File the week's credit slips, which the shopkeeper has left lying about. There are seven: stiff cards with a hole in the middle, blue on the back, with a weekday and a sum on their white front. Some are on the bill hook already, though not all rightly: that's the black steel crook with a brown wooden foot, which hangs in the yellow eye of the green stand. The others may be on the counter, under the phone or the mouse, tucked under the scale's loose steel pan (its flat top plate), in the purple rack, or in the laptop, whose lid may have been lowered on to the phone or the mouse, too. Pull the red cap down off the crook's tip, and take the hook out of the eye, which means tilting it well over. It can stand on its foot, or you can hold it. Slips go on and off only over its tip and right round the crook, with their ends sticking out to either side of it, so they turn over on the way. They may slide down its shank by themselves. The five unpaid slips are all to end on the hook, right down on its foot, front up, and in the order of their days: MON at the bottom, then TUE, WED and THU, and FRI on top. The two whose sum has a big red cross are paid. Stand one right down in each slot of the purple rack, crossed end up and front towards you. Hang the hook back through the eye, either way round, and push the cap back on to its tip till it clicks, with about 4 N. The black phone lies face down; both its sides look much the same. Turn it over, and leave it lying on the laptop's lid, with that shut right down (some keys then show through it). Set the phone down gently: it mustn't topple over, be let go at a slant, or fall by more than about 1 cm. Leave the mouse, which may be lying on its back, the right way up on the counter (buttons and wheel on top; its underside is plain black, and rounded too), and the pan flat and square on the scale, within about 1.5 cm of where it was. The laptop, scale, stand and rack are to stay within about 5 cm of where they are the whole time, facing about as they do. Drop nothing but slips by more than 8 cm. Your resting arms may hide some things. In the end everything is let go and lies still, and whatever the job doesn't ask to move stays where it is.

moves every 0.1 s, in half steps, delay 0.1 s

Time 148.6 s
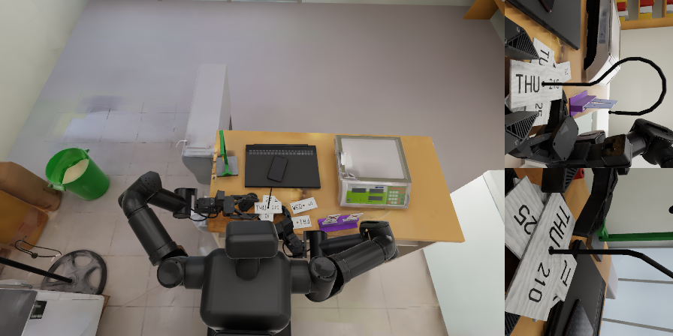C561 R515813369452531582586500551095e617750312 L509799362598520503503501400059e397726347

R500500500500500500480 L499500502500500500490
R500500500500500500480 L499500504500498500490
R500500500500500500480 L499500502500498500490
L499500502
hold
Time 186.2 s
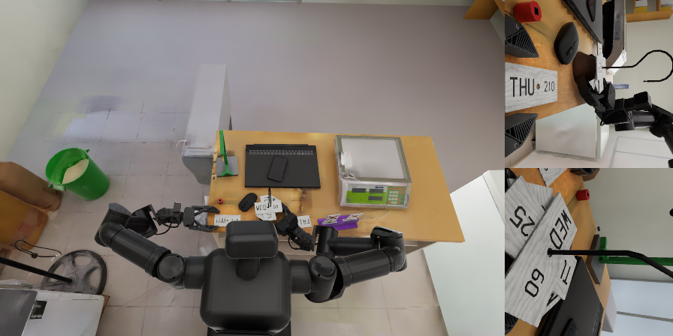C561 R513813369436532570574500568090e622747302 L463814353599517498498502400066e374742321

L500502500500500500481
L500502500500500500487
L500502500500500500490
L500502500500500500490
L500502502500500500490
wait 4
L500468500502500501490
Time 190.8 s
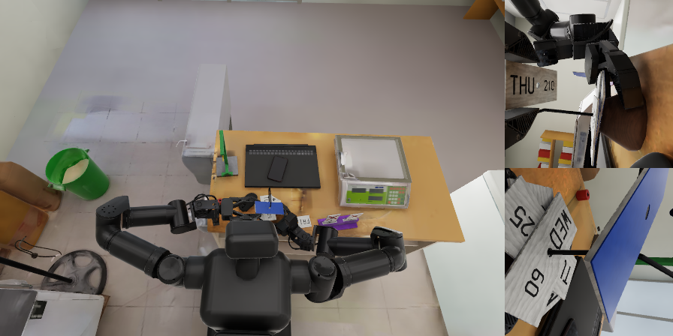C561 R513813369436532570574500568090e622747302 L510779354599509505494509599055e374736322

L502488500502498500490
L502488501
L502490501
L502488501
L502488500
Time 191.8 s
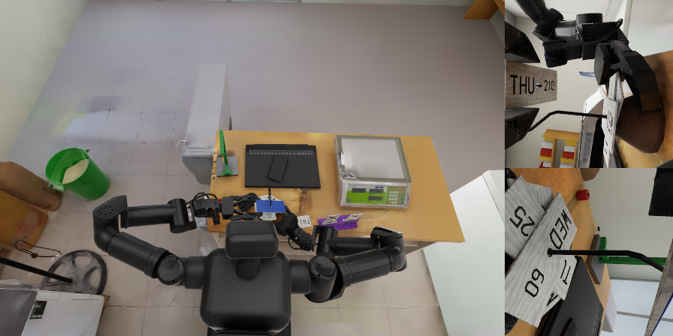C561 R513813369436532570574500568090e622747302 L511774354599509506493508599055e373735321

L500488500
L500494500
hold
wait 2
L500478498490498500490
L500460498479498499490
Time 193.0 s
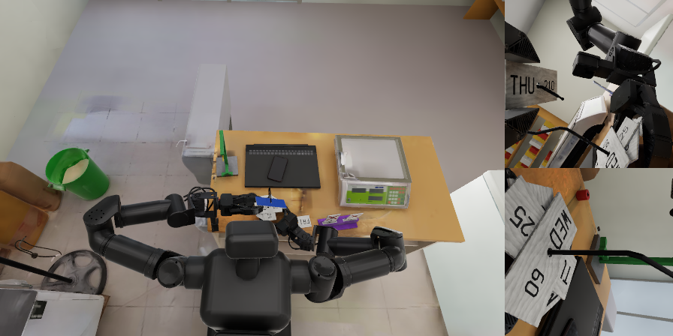C561 R513813369436532570574500568090e622747302 L511763354599509506490556582055e372729318

L500478516438494499490
L500482518438494499490
L499482521437494497490
L499488523437494497490
L500490525438492499490
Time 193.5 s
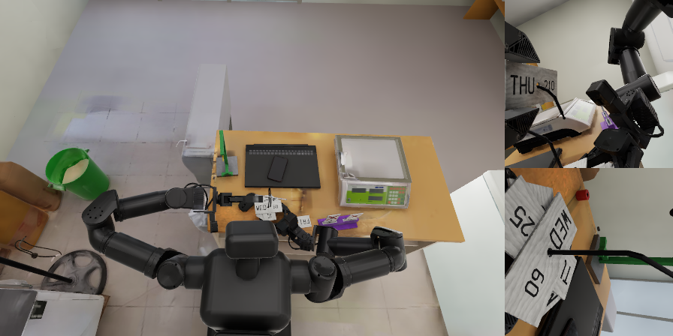C561 R513813369436531570574500568090e622747302 L510758357599510506489594533055e373725321

L500494527436492499490
L500496525436494499490
L500502525436492497490
L498504527436492497490
L498508527434492498490e512494518
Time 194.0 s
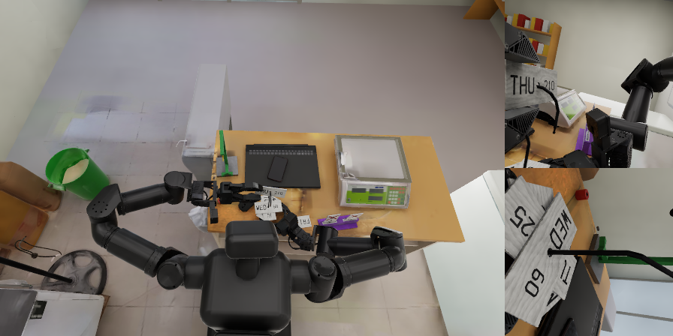C561 R513813369436531570574500567090e622747302 L510756363599511506491596472055e376724325

L498512527434492499490
L499514523436492499490
L498516519436492497490
L500520516434492498490
L500524516434492499490
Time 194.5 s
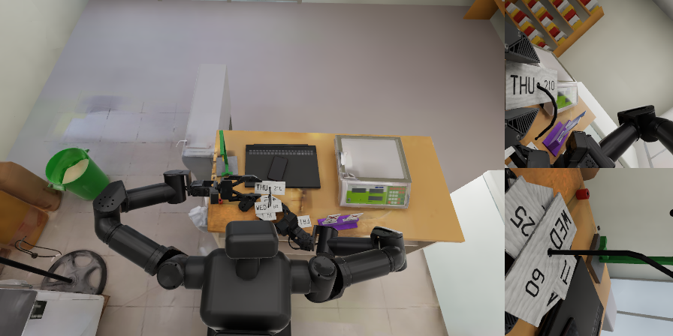C561 R513813369436532570574500567090e622747302 L510758369599512506497561421055e378723328

L499528513434490499490
L500530508434490498490
L501530504432492498490
L500532500432492498490
L501530494434494498490
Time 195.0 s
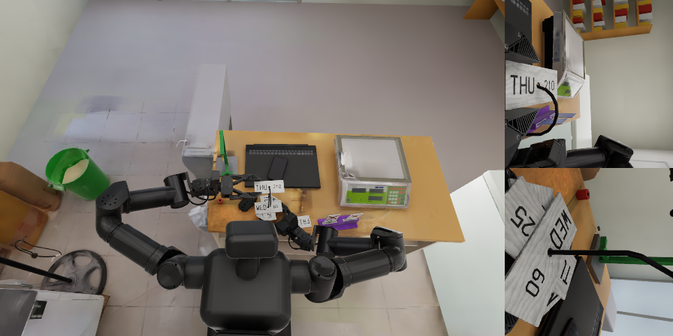C561 R513813369436532570574500568090e622747302 L510764373599513507507502400055e378724329

L502530491436494497490
L502532483444494497490
L504536472450496498490
L504540464477498499490
L502540458502502501490
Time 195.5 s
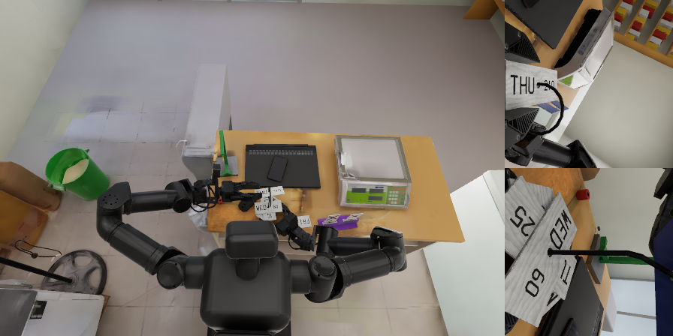C561 R513813369436532570574500568090e622747302 L510771370599514507512455412055e378725329

L501538463530506503490
L502534473550508504490
L500540484554508503490
L500548490552508504490
L499556496530504503490
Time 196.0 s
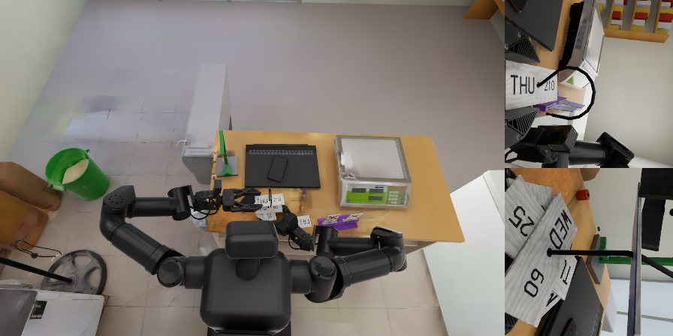C561 R513813369436532570574500568090e622747302 L511779363599513507508491401055e379731330

L500558498509502502490
L501540498500502502524
L501518498498500500524
L501502498500500500519
L500504498500500500507
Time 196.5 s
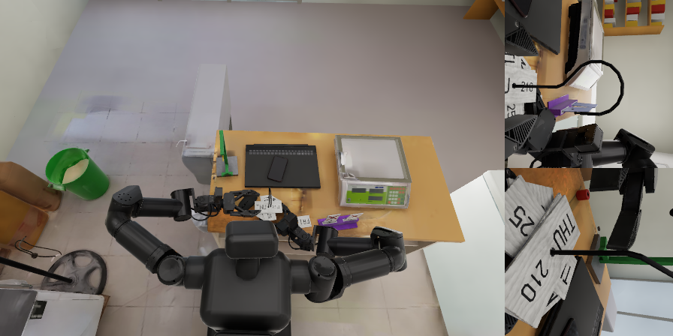C561 R513813369436532570574500568090e622747302 L511787363599514507507500400074e382735333

L500504498
hold
hold
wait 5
R500500500500500500514 L472494496
R500500500500500500514 L443488495
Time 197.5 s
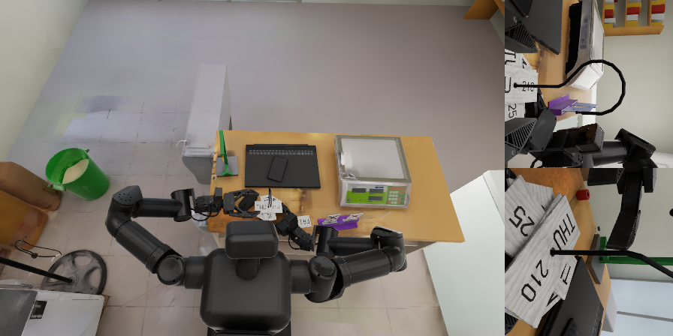C561 R513813369436532570574500568091e622746301 L510787363599514506506500400078e381735332

R526496473500500500512 L435486501
R552494444500500500506 L443486502
R573498429 L467492502
R577494426497500497500 L488496503
R588472446492492485500
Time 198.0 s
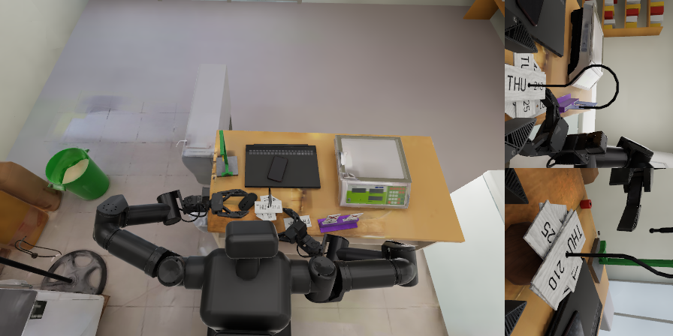C561 R523810358435530569572499569104e626740286 L498785362599514507507500400078e374734322

R597452466488484476500
R578446500490474459473
R554466512486460444473
R541472517486452442477
R546478520488452441489
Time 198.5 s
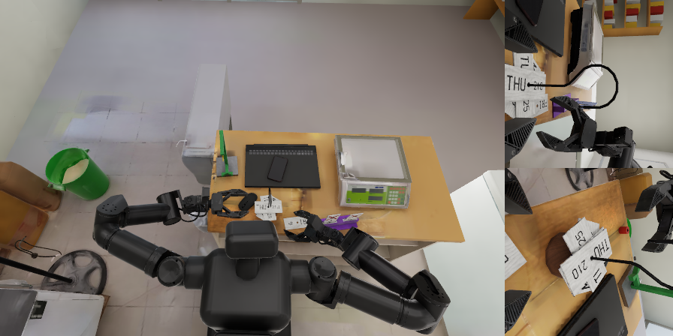C561 R540805349435563542549492587083e624725259 L498785362599514507507500400078e374734322

R554478520488450441500
R562474518486450442500
R567476521484452442500
R564480517482450443500
R534514512490468465500
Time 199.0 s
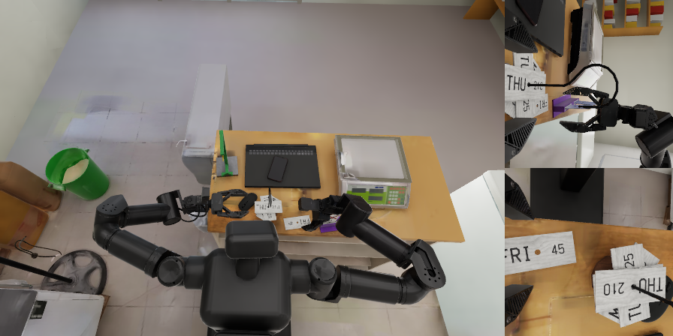C561 R557801351469595504498495600077e627727280 L498785362599514507507500400078e374733322

R505550505495486487500
R502542493494496493500
R498516492
R501504498
R501502498
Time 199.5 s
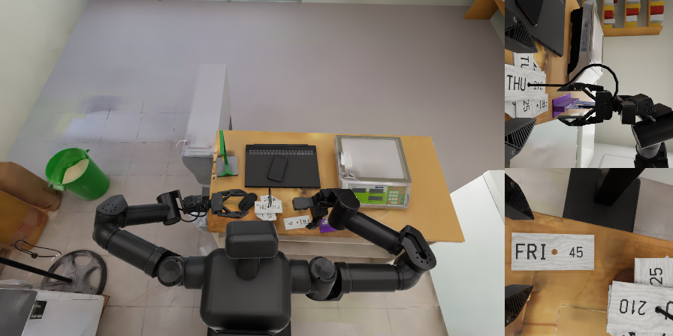C561 R560806352480598498487499599077e627731290 L498785362599514507507500400078e374733322

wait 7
R500506498500500500493
R498510499500500500493
R498512500500500502494
R498512500
R500512498
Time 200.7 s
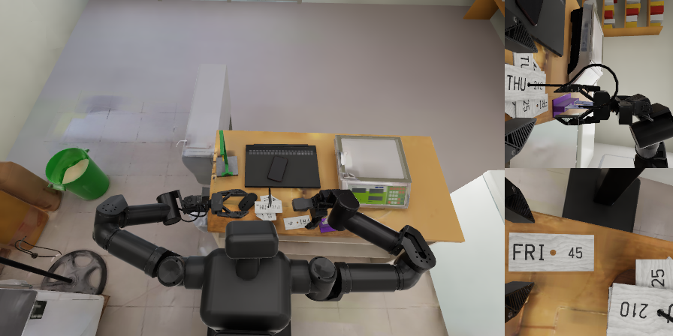C561 R560808352480598498487499599070e627731290 L498785362599514506507500400078e374733322

R500512498
R500512500
R498512500
R498512500
R498512500
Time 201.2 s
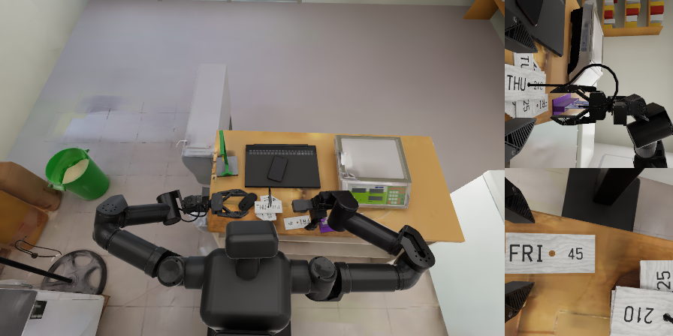C561 R560811352480598498487499599070e627732291 L498785362599514506507500400078e374733322

R498512500
R496512499
R498512500
R498512500
R498512500498498500500
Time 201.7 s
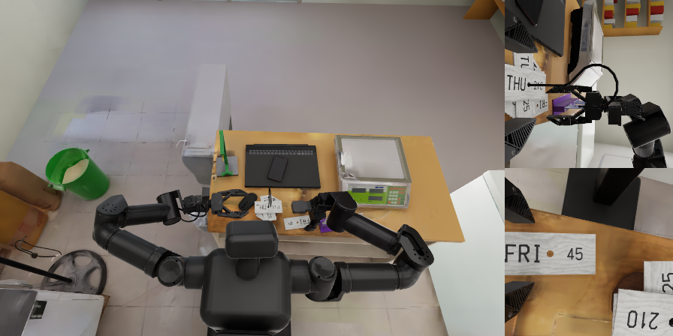C561 R559814351480598498487499599070e627732291 L498785362599514506507500400078e374733322

R498510499
R498510500
R498512500
R498510500
R498510500
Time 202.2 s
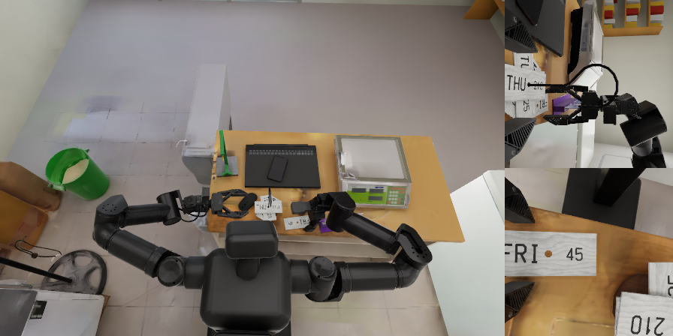C561 R559817351480598497487500599070e626733292 L498785362599514506507500400078e374733322

R499510502
R498512500
R500500500
R500500500
hold
